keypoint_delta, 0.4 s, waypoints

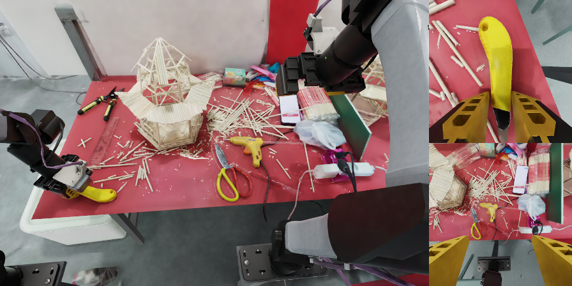R 208 284 372, -2 89 45, 100 -1 7, 93. L -362 572 279, 33 94 -11, -33 0 -95, 31. Camera 589, 3 79 62, 100 -4 0

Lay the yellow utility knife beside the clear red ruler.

R492519493503499501494499504 L496451501516499537490500480
